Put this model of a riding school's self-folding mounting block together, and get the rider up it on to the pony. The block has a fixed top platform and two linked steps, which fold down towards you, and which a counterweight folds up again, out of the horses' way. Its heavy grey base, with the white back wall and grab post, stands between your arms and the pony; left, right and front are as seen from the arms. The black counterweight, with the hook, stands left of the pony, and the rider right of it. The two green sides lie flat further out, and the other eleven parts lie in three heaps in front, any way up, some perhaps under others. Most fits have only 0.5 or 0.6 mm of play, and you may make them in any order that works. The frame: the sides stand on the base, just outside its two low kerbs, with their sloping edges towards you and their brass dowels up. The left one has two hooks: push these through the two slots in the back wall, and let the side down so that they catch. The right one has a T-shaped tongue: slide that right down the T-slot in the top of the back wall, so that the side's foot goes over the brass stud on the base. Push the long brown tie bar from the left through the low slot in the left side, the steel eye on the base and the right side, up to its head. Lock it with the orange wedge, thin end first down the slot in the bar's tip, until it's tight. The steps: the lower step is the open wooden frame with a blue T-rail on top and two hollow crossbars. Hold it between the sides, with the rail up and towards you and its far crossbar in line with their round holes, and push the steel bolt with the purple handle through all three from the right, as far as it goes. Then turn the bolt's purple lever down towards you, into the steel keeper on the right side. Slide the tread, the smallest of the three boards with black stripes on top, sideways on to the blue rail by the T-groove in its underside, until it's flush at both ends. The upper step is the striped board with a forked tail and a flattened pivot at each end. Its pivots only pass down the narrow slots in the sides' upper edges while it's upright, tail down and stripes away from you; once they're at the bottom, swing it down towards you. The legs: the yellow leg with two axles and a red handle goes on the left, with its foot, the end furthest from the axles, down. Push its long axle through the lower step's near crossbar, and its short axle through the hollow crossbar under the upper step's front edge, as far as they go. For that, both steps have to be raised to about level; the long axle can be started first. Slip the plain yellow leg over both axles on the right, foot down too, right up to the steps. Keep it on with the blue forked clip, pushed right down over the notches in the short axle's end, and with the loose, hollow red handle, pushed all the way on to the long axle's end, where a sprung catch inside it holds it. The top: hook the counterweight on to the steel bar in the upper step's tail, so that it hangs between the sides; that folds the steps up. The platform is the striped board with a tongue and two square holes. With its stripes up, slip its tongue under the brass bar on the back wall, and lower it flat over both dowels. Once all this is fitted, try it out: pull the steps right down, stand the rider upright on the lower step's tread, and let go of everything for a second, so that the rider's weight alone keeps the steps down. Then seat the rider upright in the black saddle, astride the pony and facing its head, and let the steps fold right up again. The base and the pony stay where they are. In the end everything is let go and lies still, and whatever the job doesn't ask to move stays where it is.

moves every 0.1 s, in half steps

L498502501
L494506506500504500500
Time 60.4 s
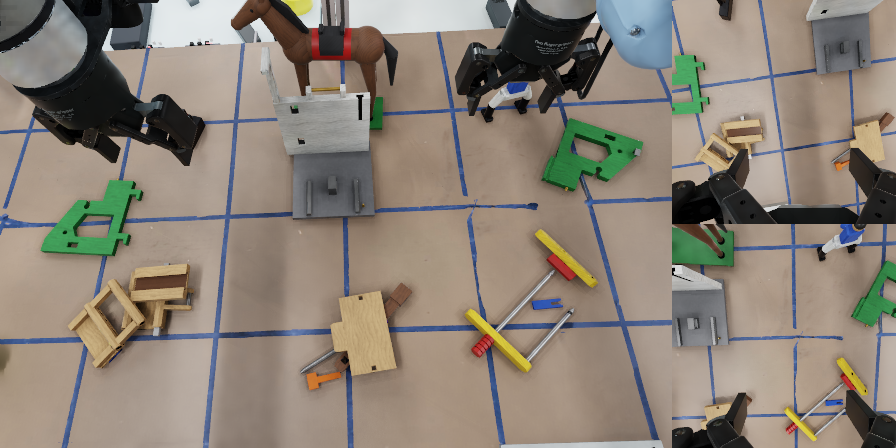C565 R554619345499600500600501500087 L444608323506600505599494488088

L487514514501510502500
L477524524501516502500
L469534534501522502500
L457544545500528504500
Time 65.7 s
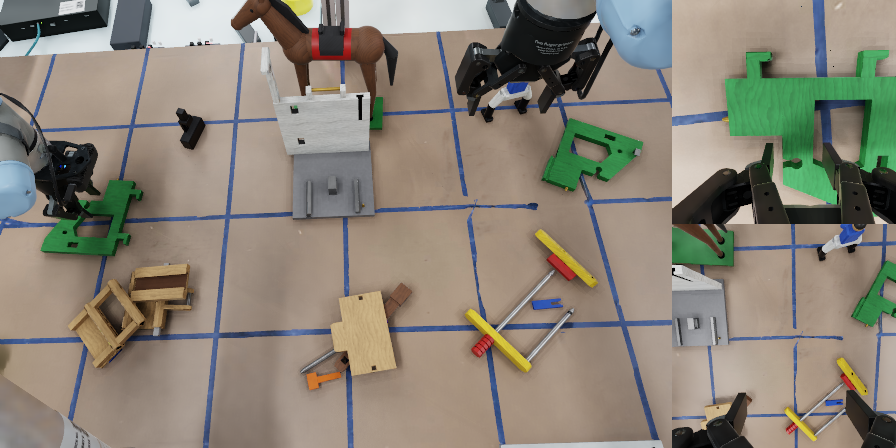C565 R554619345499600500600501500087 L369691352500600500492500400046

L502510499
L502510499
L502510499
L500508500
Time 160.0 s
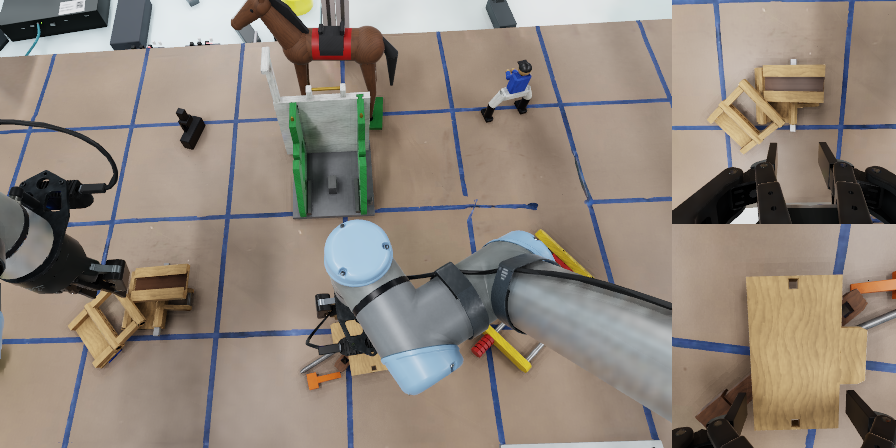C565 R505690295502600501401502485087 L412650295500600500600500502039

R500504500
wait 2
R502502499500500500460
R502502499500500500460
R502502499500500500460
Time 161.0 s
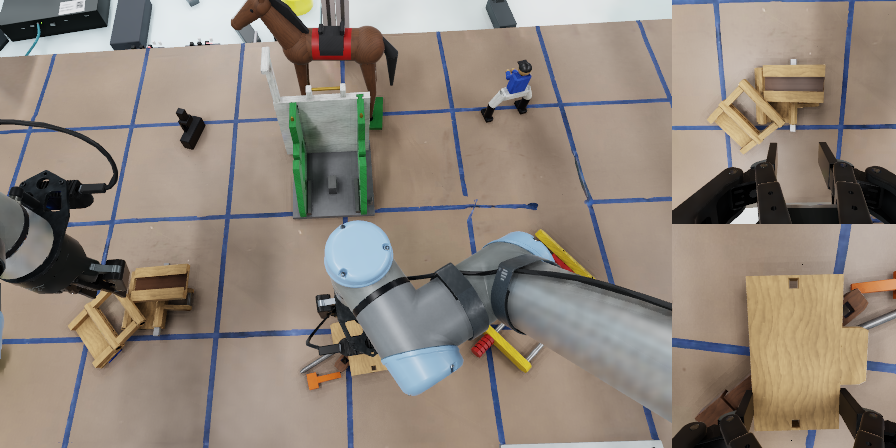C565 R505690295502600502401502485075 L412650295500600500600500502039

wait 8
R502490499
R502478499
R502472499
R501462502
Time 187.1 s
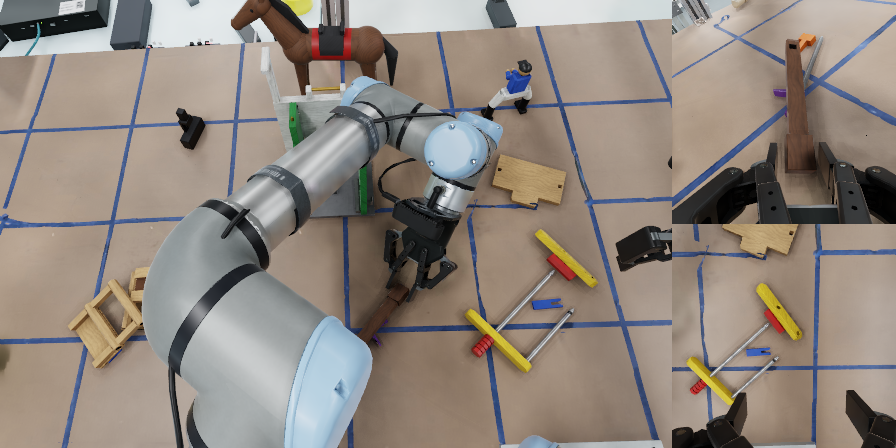C565 R605646299500600500600500502087 L523692302460561431425521562039

L500502500500500500461
L500502500500500500461
L500502500500500500461
hold
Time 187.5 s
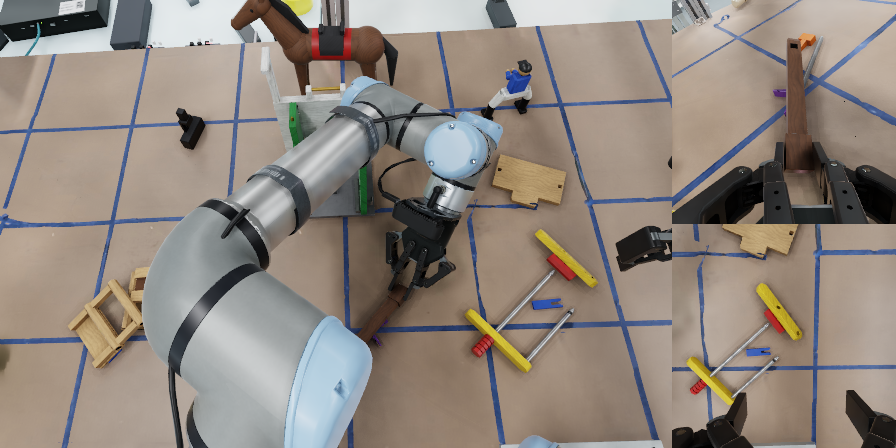C565 R605646299500600500600500502087 L523692302460561431425521562028

L500502500500500500472
L500500500500500500473
L500500500500500500473
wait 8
L500488500
L500476500
L500466500
L500454500
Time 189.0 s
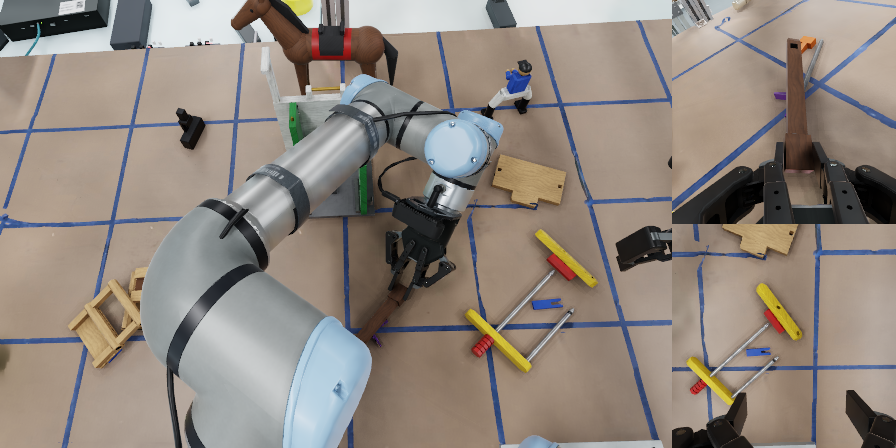C565 R605646299500600500600500502087 L523690302460561431425521562028

L501462502
L495462503502496499490
L490462503503494501490
L484460504503490501490
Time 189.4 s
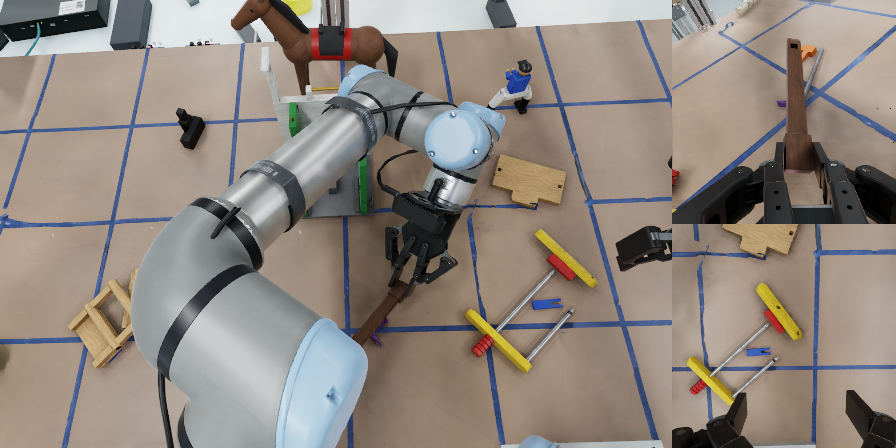C565 R605646299500600500600500502087 L522685302461561431424521561028

L480458505504488502490
L477456504504488502490
L478458506503488501490
L473464506505486502490
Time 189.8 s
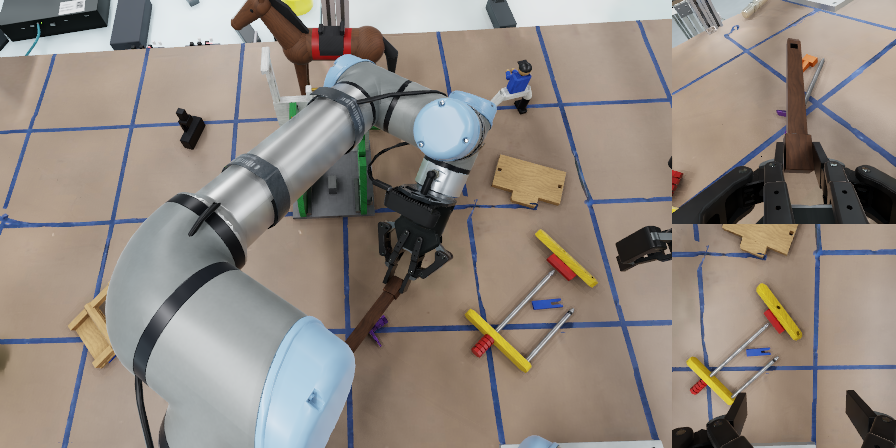C565 R605646299500600500600500502087 L520681303464562430421519558028

L467470507505482502490
L464476509505480502490
L459478509506478503490
L458480510506476503490
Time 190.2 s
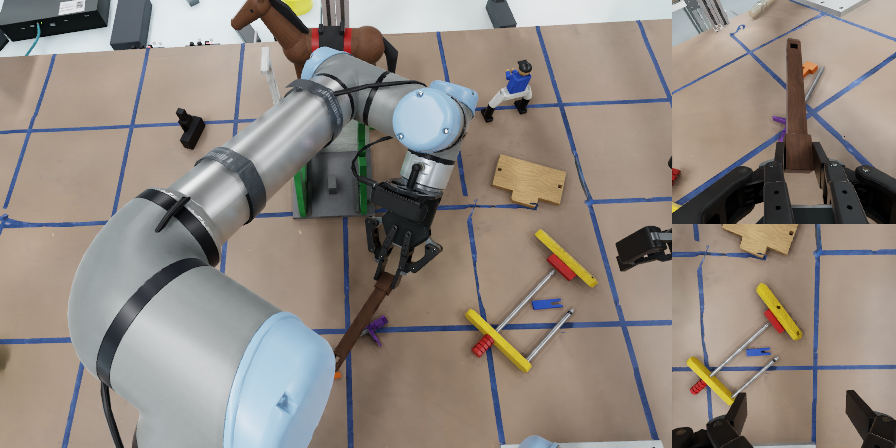C565 R605646299500600500600500502087 L516678304469563429416517552028

L465482508505480502490
L465484508505480502490
L464484509505480502490
L462484510505478502490
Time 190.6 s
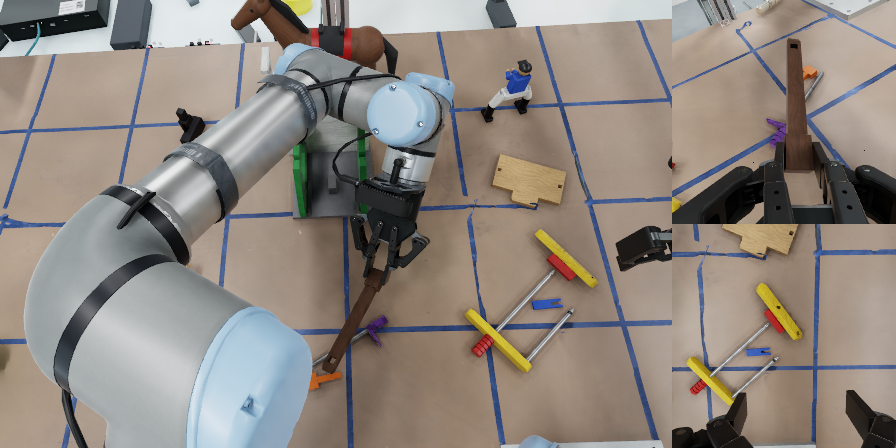C565 R605646299500600500600500502087 L511676305475565428412515545028

L459482512506478503490
L457482513506476503490
L465484511504480502490
L465486511504480502490
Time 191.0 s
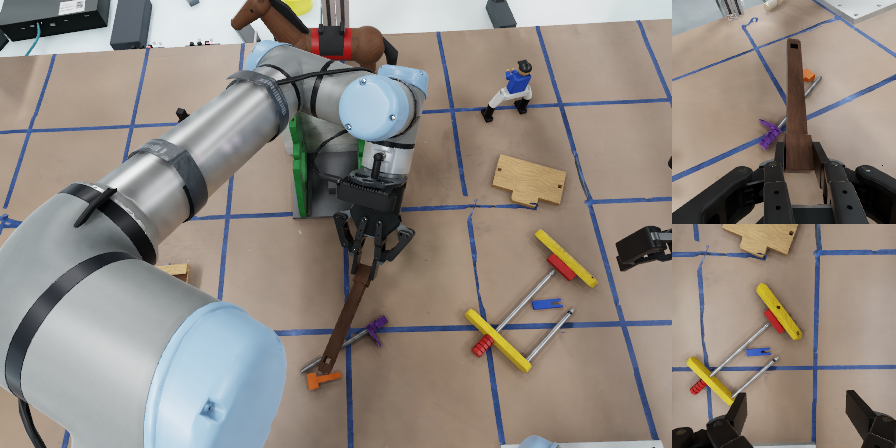C565 R605646299500600500600500502087 L506674306481566428408513537028

L465486511504480502490
L461486513504478502490
L459486514505478502490
L458484515506476503490
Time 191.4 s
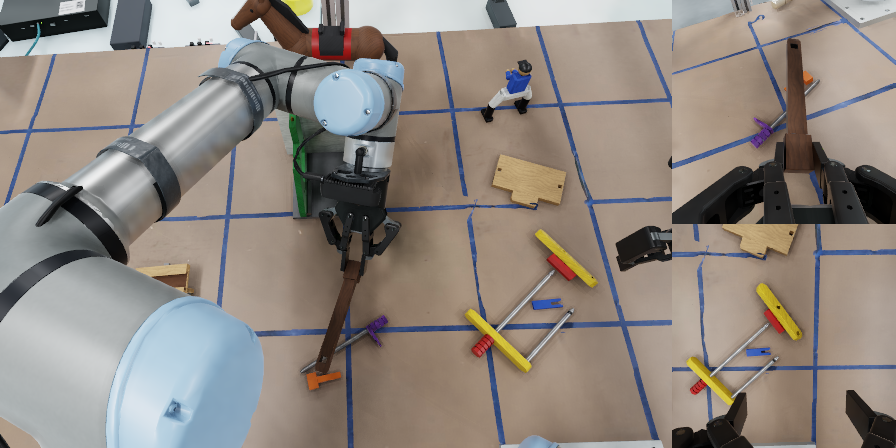C565 R605646299500600500600500502087 L502672308486567427405512529028

L465486511504480502490
L465488511504480502490
L463488512504480502490
L461488513504478502490
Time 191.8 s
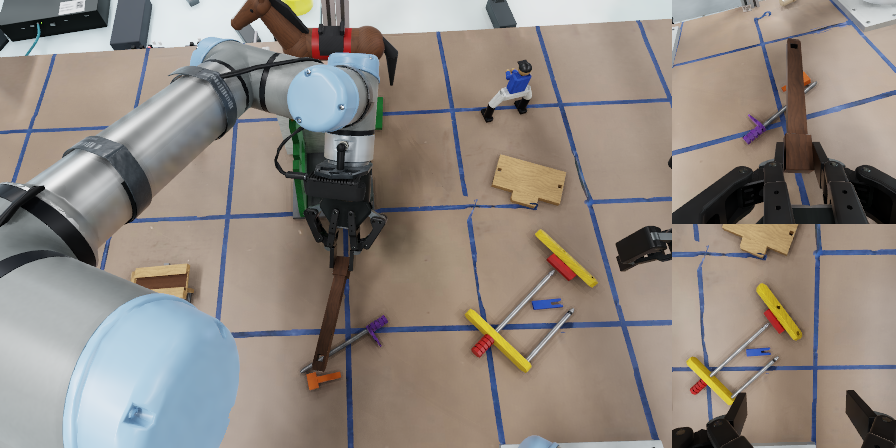C565 R605646299500600500600500502087 L497671309492568428403510521028

L458488515504476502490
L456488516504476502490
L464490513504480502490
L464490513504480502490
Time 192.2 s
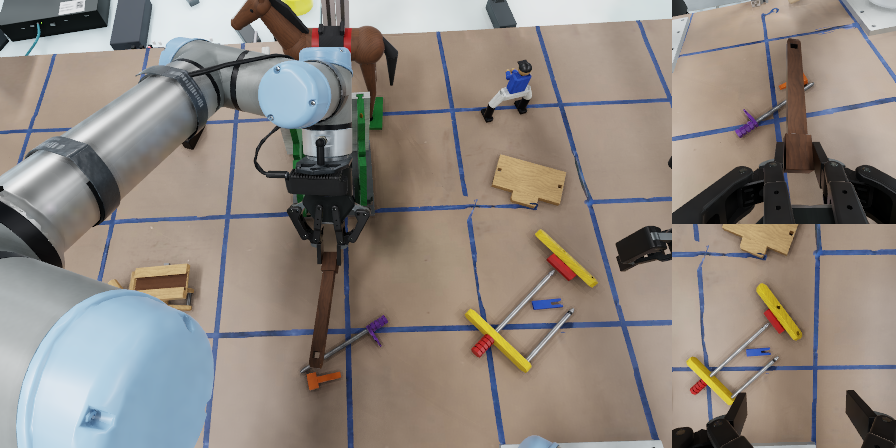C565 R605646299500600500600500502087 L492670311498569428401509512028

L464490513504480502490
L462490514504478502490
L459488516504476502490
L457488517504476502490
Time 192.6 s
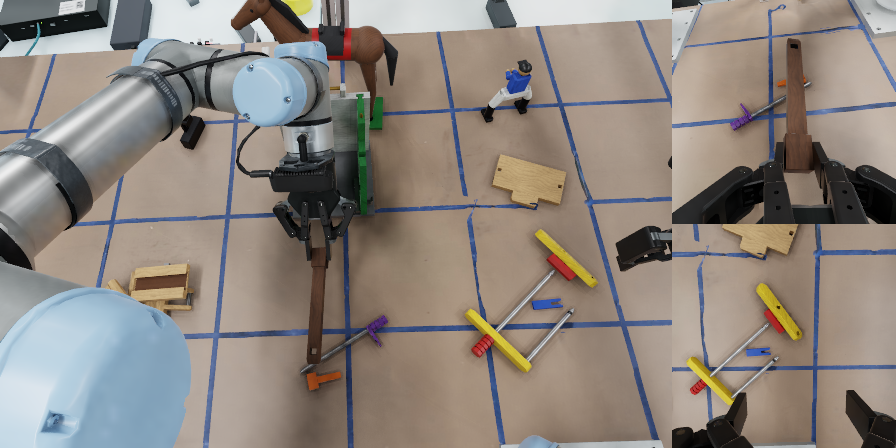C565 R605646299500600500600500502087 L488669313504571429400508503028

L465490515504480502490
L465492515502480503490
L465492515502480503490
L461492517502478503490
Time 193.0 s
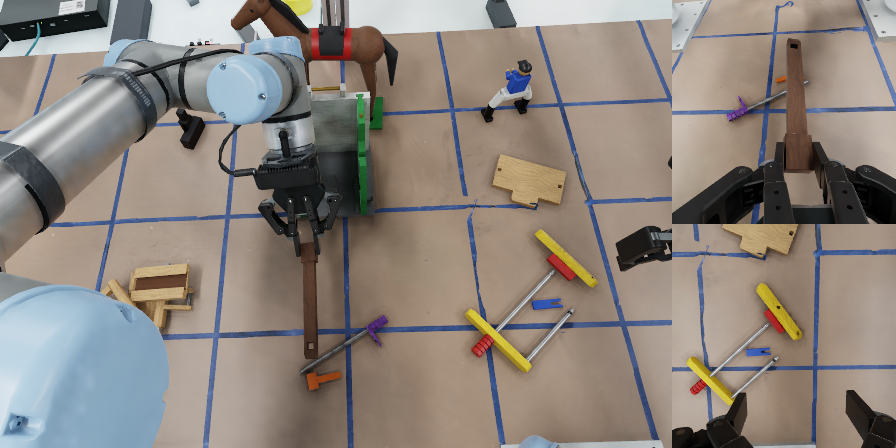C565 R605646299500600500600500502087 L484668315509571431400507494028

L459492516504476502490
L457492517504476502490
L465494515503480501490
L465494515501480502490
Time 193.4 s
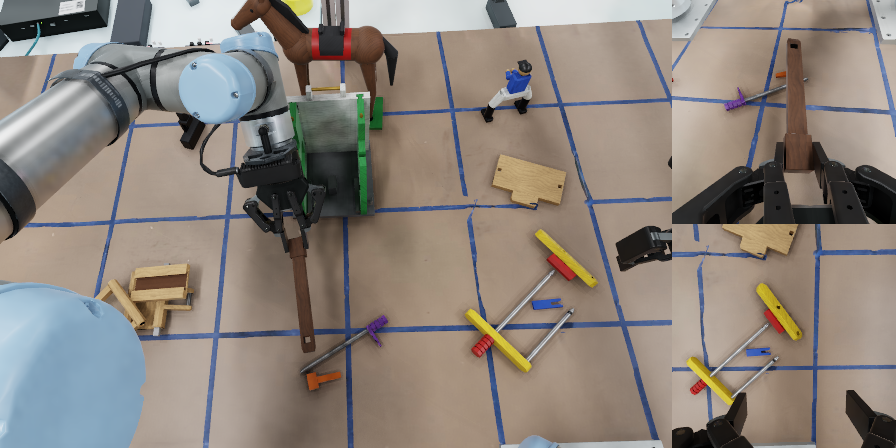C565 R605646299500600500600500502087 L479667317515572433401506485028

L463494516501480502490
L461494517501478502490
L458494519502476503490
L458494519502476503490
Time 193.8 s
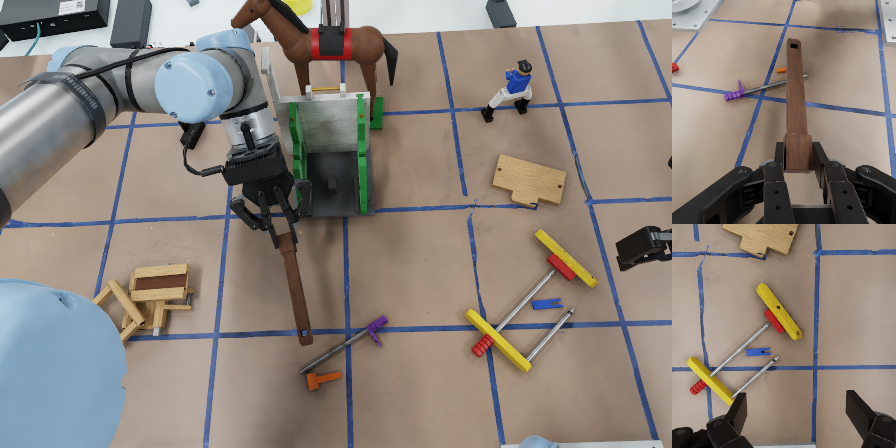C565 R605646299500600500600500502087 L474667319520573434403505476028

L466494517501480502490
L466494517501480502490
L466496517503480501490
L462496519503478501490
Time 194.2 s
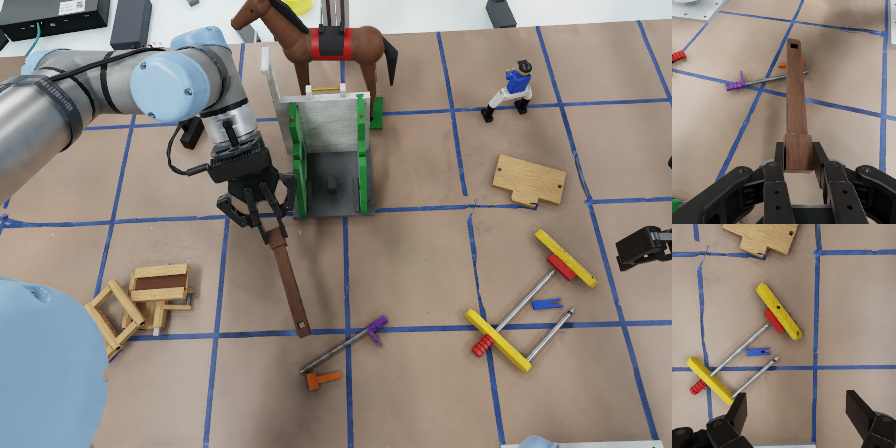C565 R605646299500600500600500502087 L470666321525573437405504468028

L459496521501476502490
L457496522501474502490
L466498517501480502490
L466498517501480502490
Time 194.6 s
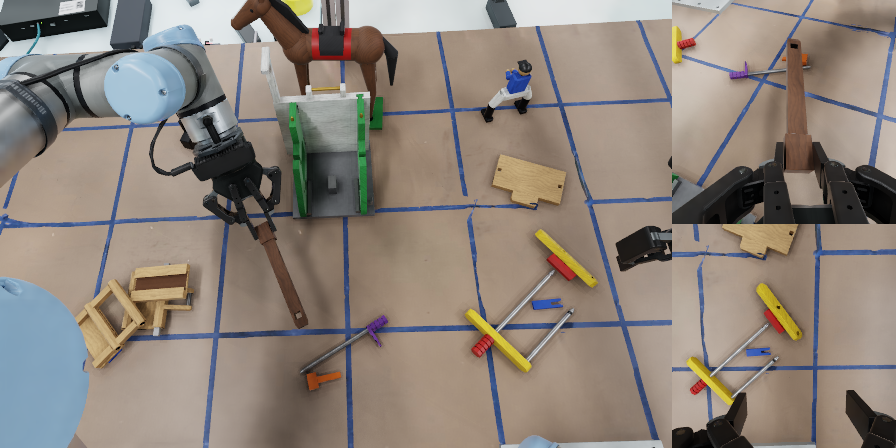C565 R605646299500600500600500502087 L465666323530574440409504459028

L466498517501480502490
L463498521501478502490
L460500523501476502490
L458500524501474502490
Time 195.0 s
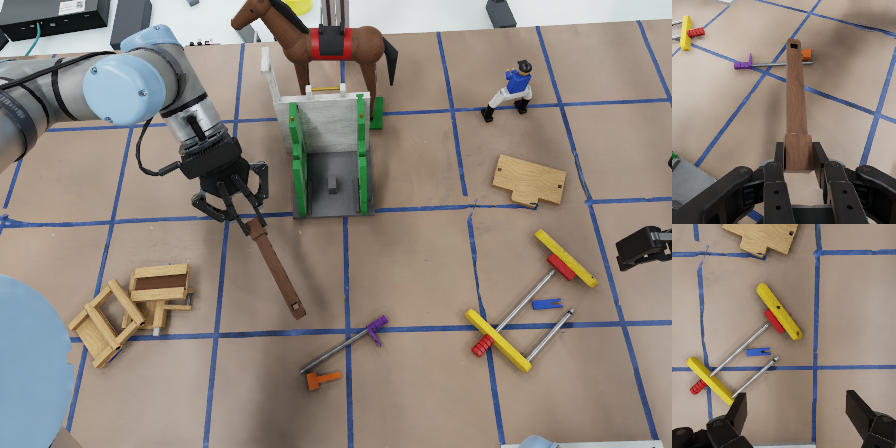C565 R605646299500600500600500502087 L461666326535574443413504451028

L467500519501480502490
L467500519501480502490
L467500519500480500490
L463502521500478500490
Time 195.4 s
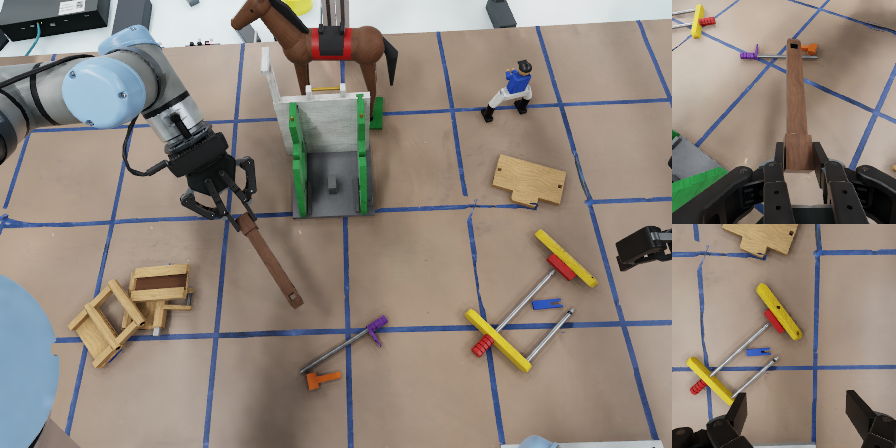C565 R605646299500600500600500502087 L457666328539575447418503443028

L461502524500476500490
L459502525501474502490
L468502520501480502490
L468502520501480502490
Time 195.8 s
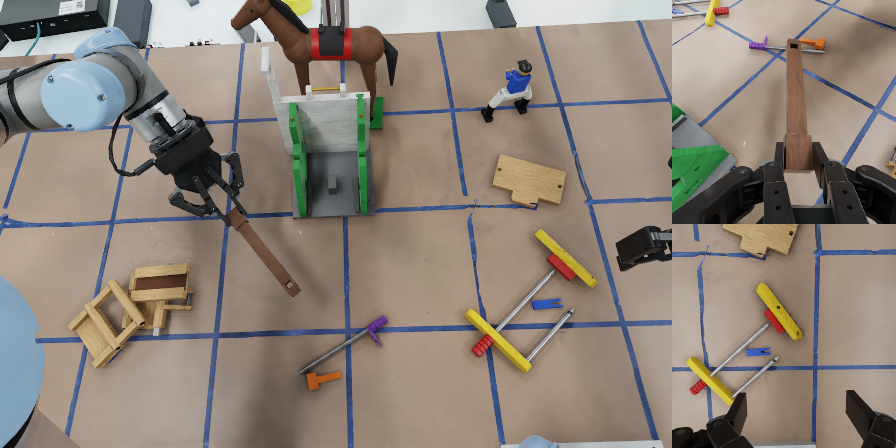C565 R605646299500600500600500502087 L452666331544575451424503436028

L468504520500480500490
L464504522500478500490
L464506525500476500490
L462506526500474500490
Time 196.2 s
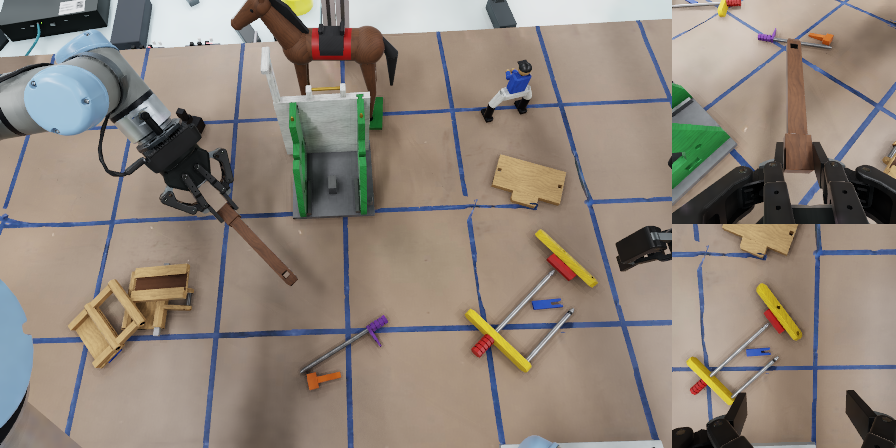C565 R605646299500600500600500502087 L448667334548575455429503429028

L462508526498474501490
L461508529498472501490
L461510529498472501490
L461512529500472500490
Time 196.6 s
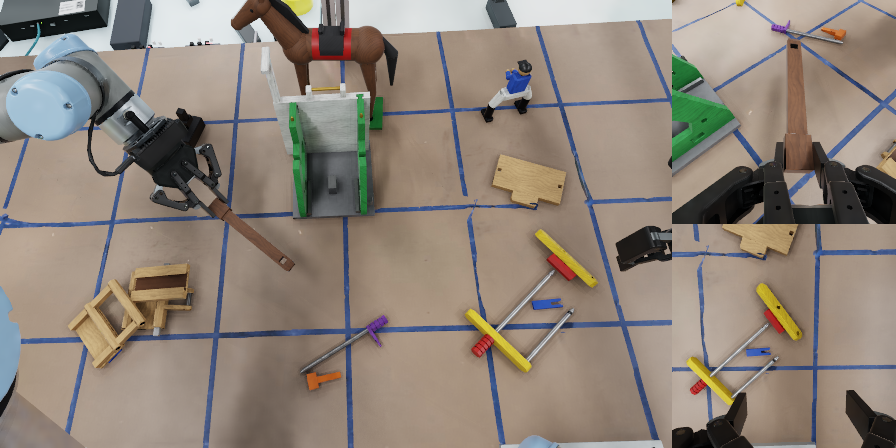C565 R605646299500600500600500502087 L443668337553575460438502422028

L463512528499474498490
L464514530499474498490
L466516529499474498490
L467518530497474499490
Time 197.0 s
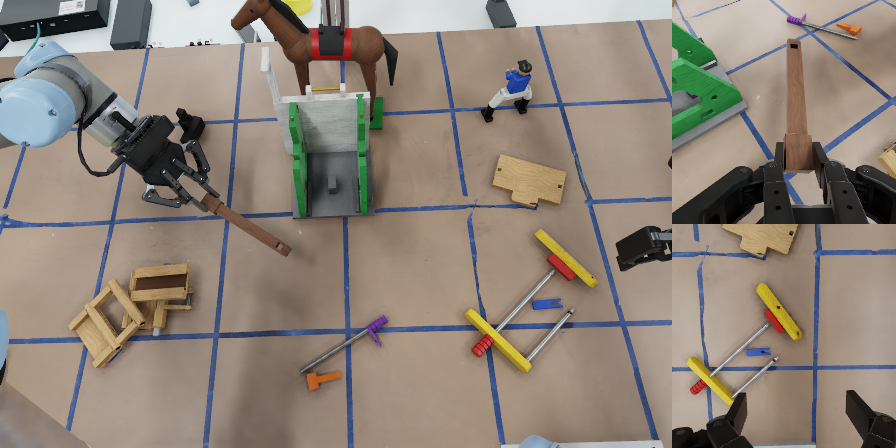C565 R605646299500600500600500502087 L439669340557575466447502415028

L467520530497472499490
L468520529497474499490
L468522529497474499490
L471524530499474498490
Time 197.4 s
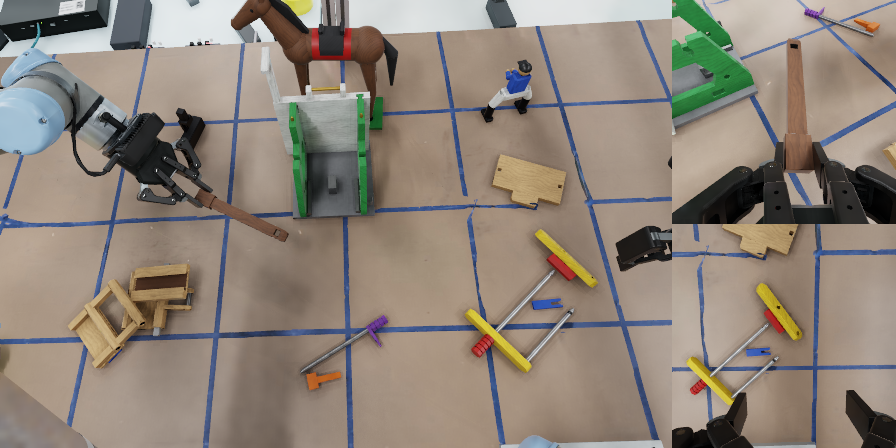C565 R605646299500600500600500502087 L435672344561574472457502410028

L472526532499472498490
L474528531499472498490
L476526530499474498490
L480528530498474497490
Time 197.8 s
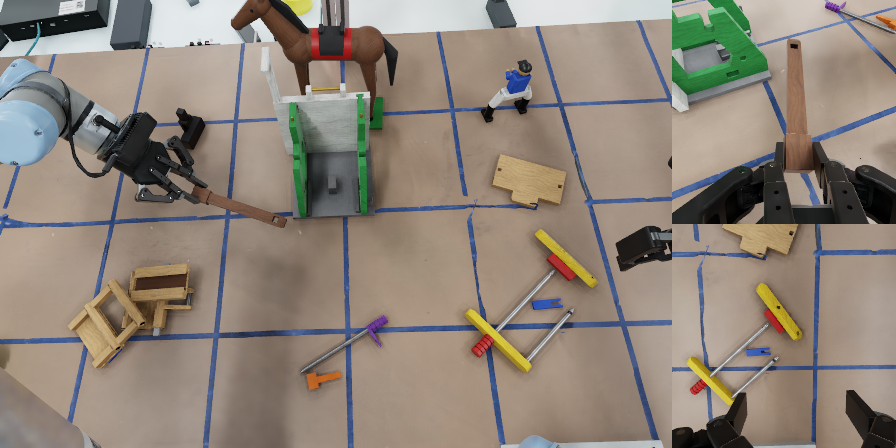C565 R605646299500600500600500502087 L432675348564574479467502406028

L483530528498474497490
L486532528498474497490
L488532527496476498490
L490530526496478498490
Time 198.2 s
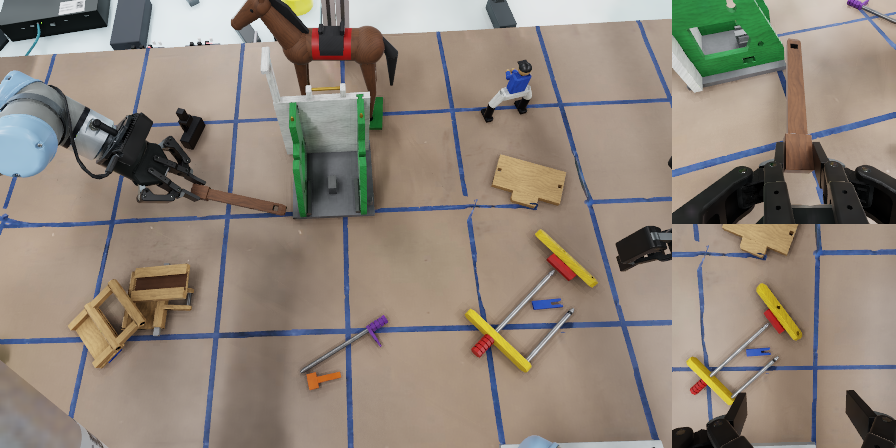C565 R605646299500600500600500502087 L430678351567573486477501403028

L491526521497482499490
L495526519499482498490
L497524515499484498490
L501524513499484498490
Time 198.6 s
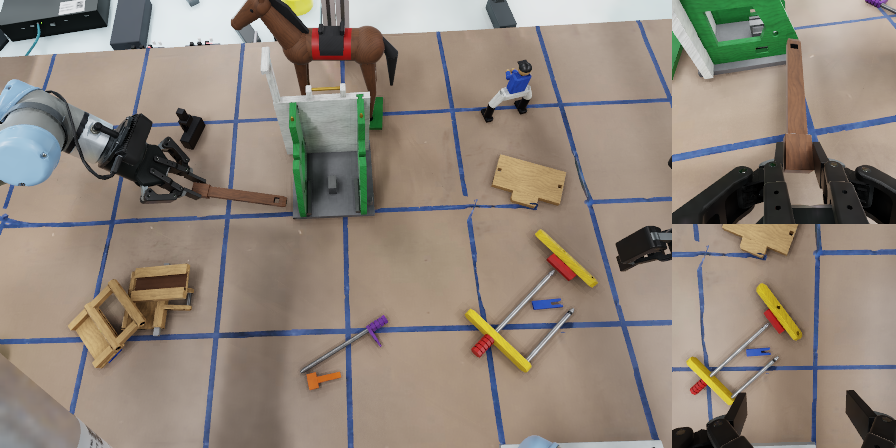C565 R605646299500600500600500502087 L429681354568573490485501401028

L501522513499486498490
L502520512499486498490
L501520511499488498490
L503518510499490498490
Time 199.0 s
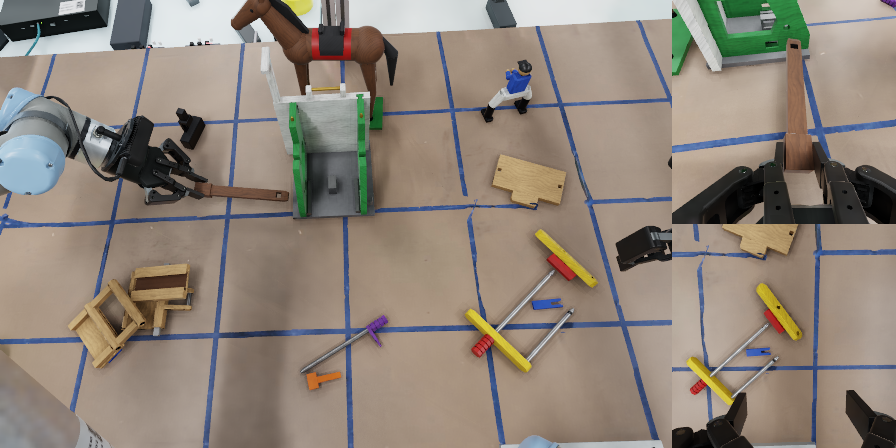C565 R605646299500600500600500502087 L429683355569572494490501400028

L502516508499490498490
L502514508499492498490
L501514506499492498490
L501512506499492498490
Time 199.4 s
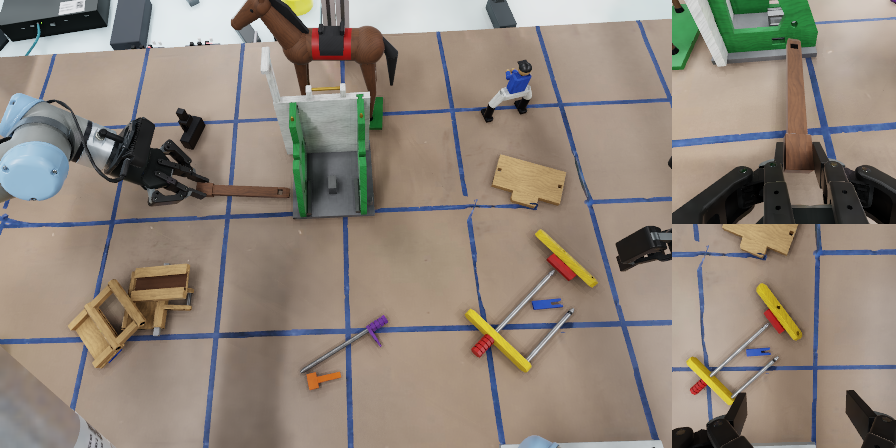C565 R605646299500600500600500502087 L429685356570572496494501400028

L500510504499494498490
L502510503
L502508503499496498490
L502508503
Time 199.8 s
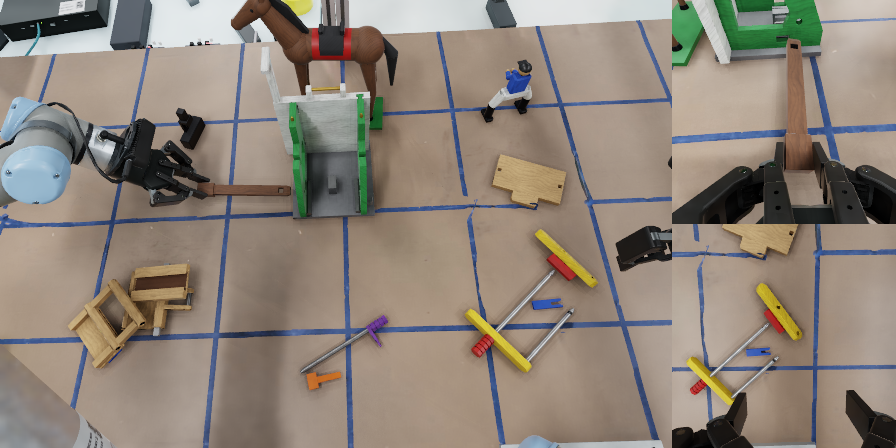C565 R605646299500600500600500502087 L430686357570571498496500400028

L502508503499496498490
L502508503
L502510503499494498490
L502510503
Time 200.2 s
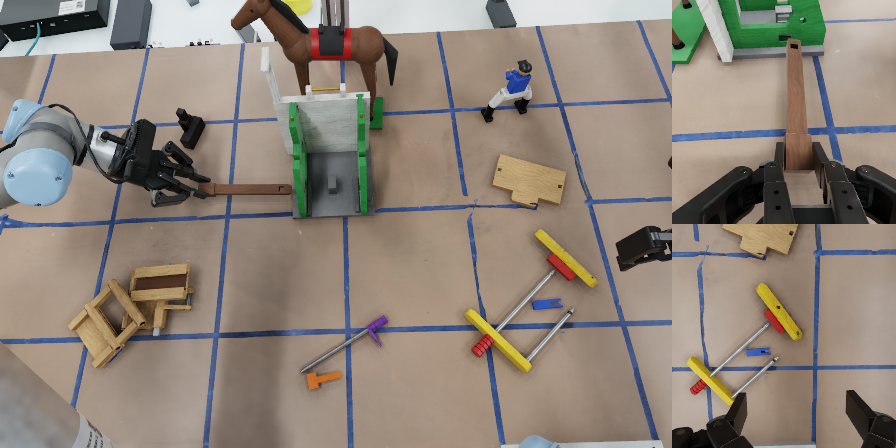C565 R605646299500600500600500502087 L430687357570571499498500400028

L504510502
L504510502500494500490
L504508502
L504508502
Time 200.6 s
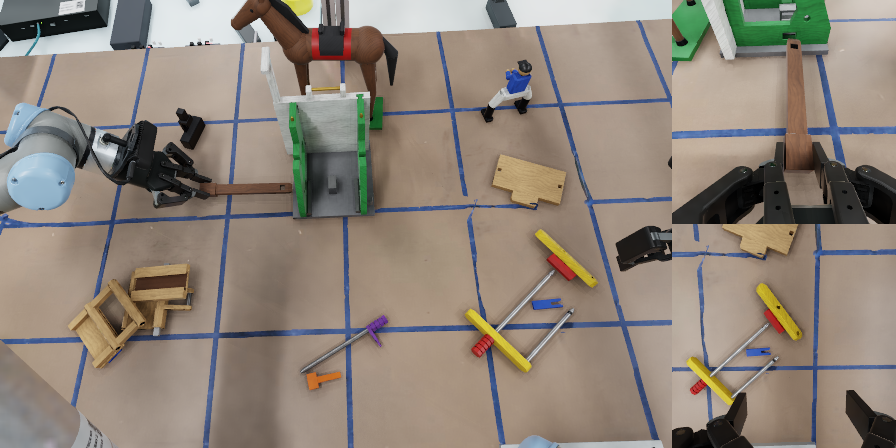C565 R605646299500600500600500502087 L430688358571571500500500400028

L504506502
L503504501
hold
hold
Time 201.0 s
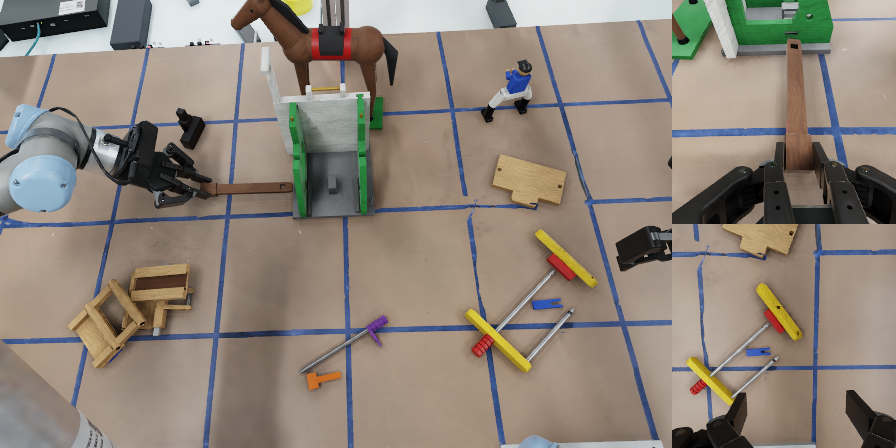C565 R605646299500600500600500502087 L430688358570571501501500400028

hold
L504502500497498499490
L507502501
L507502501
L507500501
L507500501
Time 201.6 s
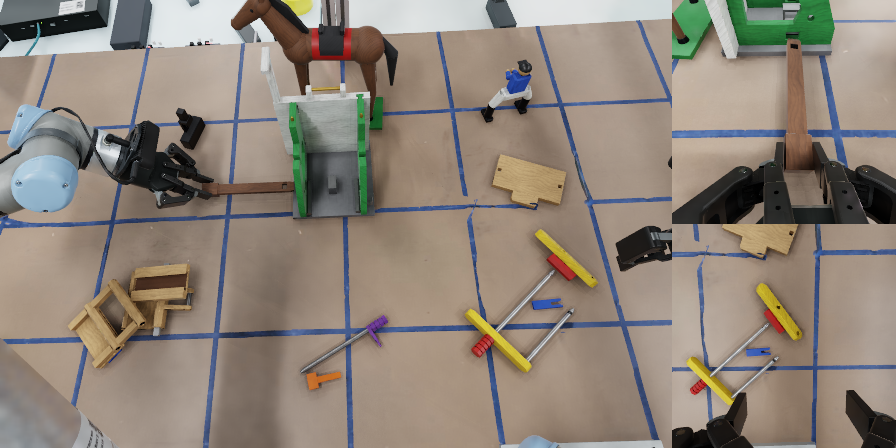C565 R605646299500600500600500502087 L431688358571571501502499400028

L509500500
L509500500
L509500500
L509500500500498500490
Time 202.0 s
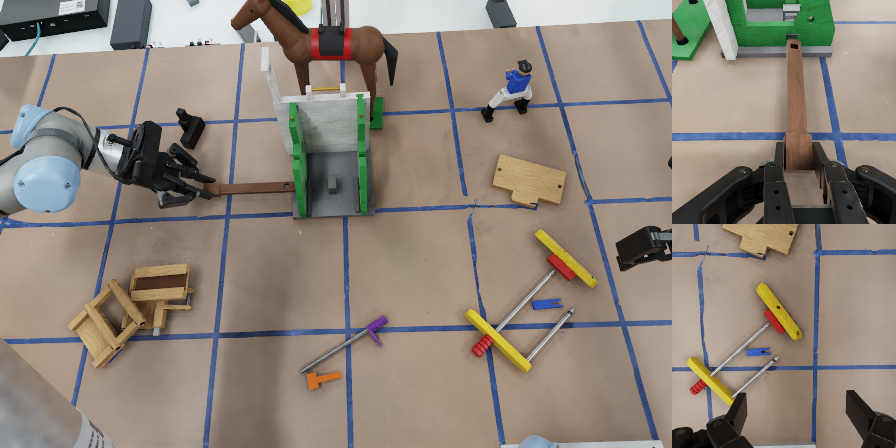C565 R605646299500600500600500502087 L432689358571571501502499400028

L509498500
L507498501
L507498501
L505498502
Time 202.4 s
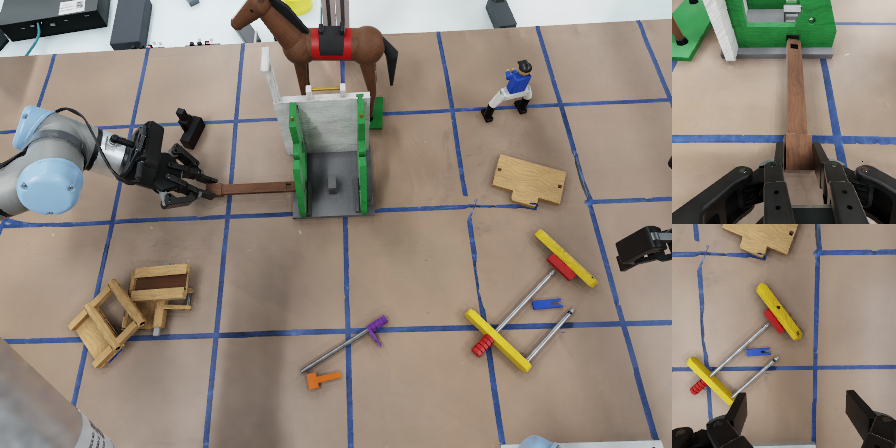C565 R605646299500600500600500502087 L433689358571571501503499400028

L505498502
L503498501
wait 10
L503500501
hold
L504500500
L504500500
L504500500
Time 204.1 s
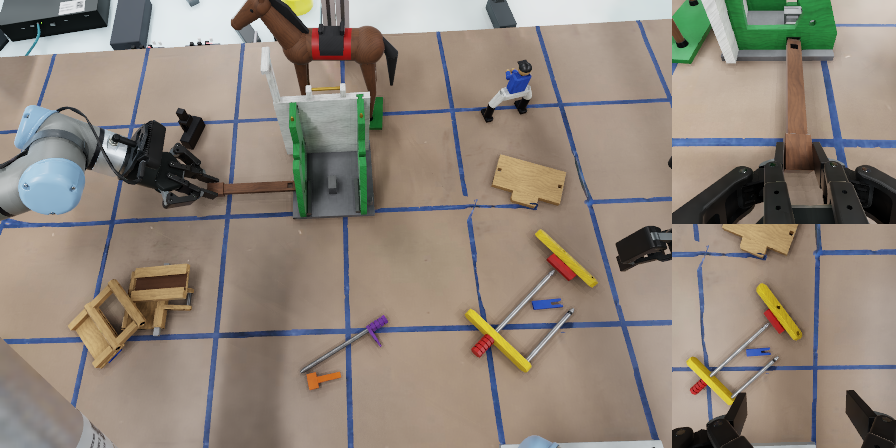C565 R605646299500600500600500502087 L434688358571571501503499400028

L504500500
L504500500
L504500500
L504500500
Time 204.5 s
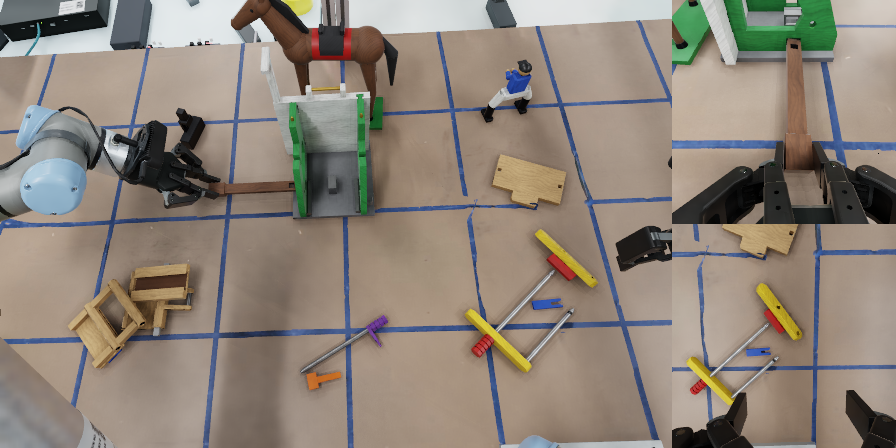C565 R605646299500600500600500502087 L434688358571571501503499400028

hold
L503500501
L503500501
hold
L503500501
L504500500
L504500500
L507500501
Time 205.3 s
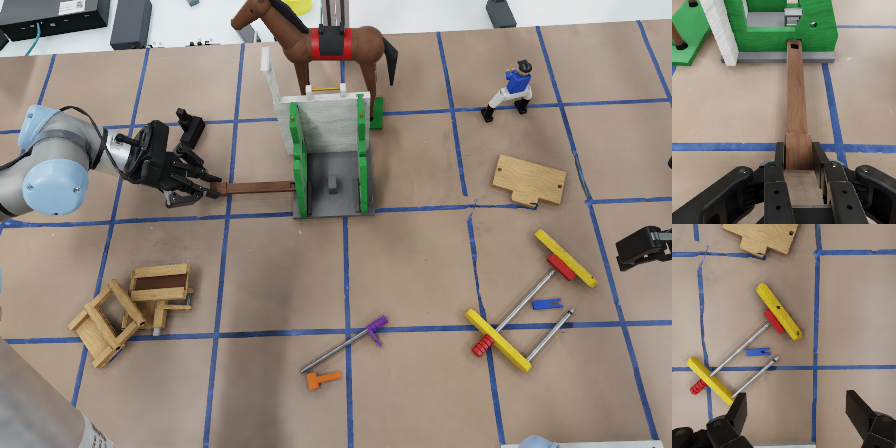C565 R605646299500600500600500502087 L435688358570571501503499400027

L507500501
L504500500
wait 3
L503500498
L506500499
L506500499
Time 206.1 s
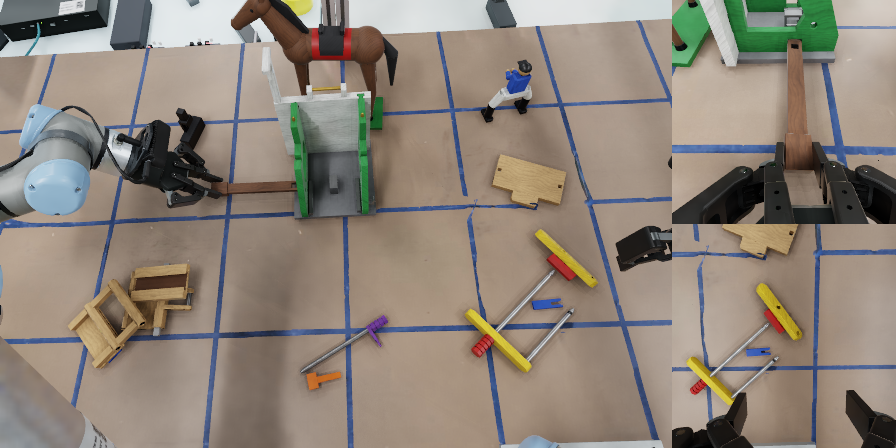C565 R605646299500600500600500502087 L436688358570571501503499400027

L506500499
L503500498
L502502499
hold
L501502502
hold
hold
hold
L501500502
hold
hold
L500498500
hold
L502498499
L502500499
hold
hold
L502502499
hold
hold
L500502500
L501502502
hold
L500500500
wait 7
L497500499500498500490
L496500498
L494500497
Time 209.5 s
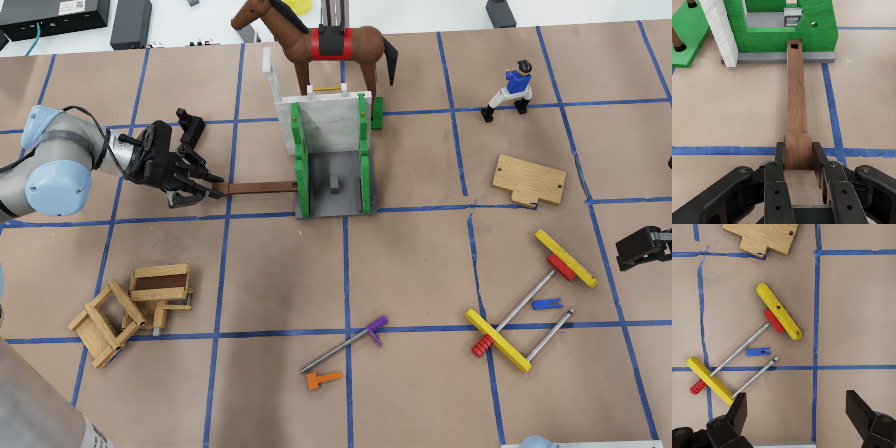C565 R605646299500600500600500502087 L436688358570571502503499400027

L494500497
L491500496500496500490
L491500496
L489500497
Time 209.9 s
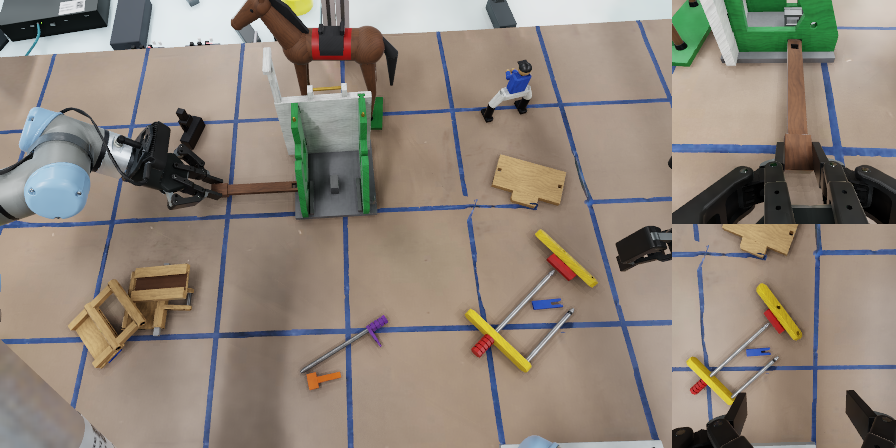C565 R605646299500600500600500502087 L436688357570571502504499400027

L489500497
L492500498
L495500498
L495500498
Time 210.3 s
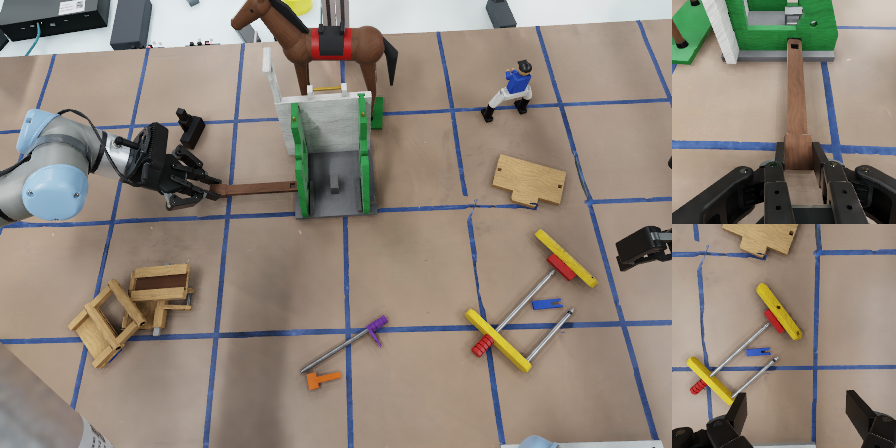C565 R605646299500600500600500502087 L435688357570571503505499400027

L496500500
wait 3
L500500500
hold
hold
L503500501
L504500500
L504500500
L507500501
L506500499
L506500499
L504500500
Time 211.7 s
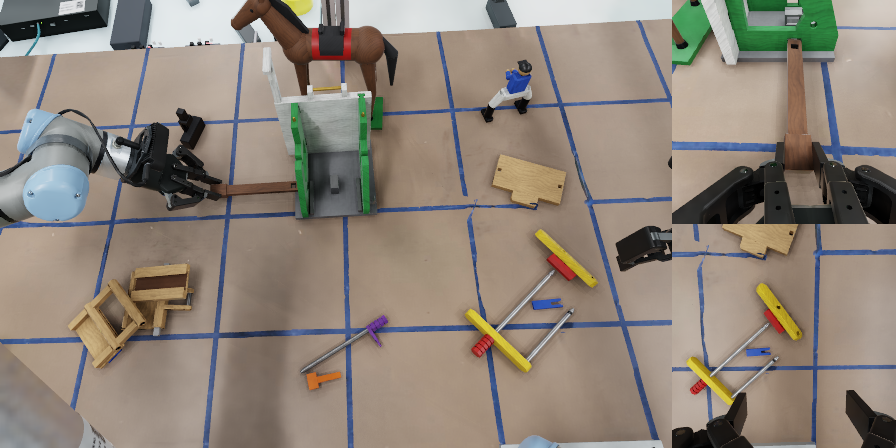C565 R605646299500600500600500502087 L436688357570571503505499400027

L505500502
L505500502
L507500501
L507500501
L507500501
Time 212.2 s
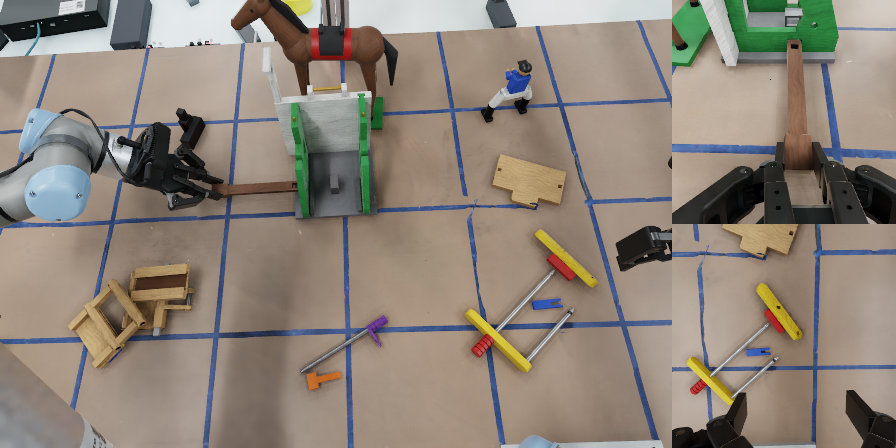C565 R605646299500600500600500502087 L436688357570571503505499400027

L506500499
L504500500
L504500500
L504500500
L504500500
L504500500
L504500500
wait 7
L509500500
L515500498
L521500500
L525500500
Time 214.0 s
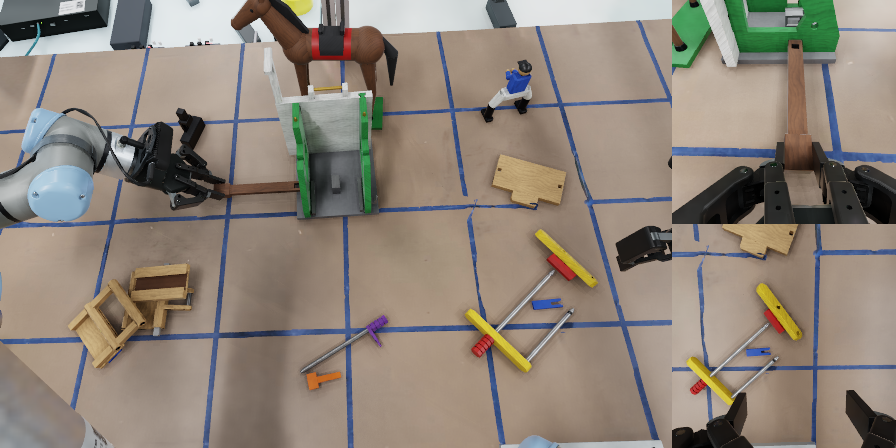C565 R605646299500600500600500502087 L437688357570571503505499400027

L528500500
L528500500
L528500500
L528500500
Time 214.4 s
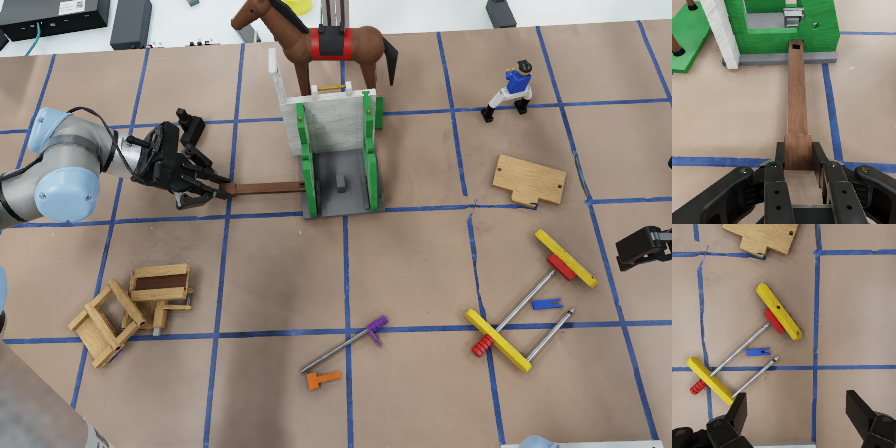C565 R605646299500600500600500502087 L440688357570571503505499400027

L522500499
L521500500
L521500500
L518502499
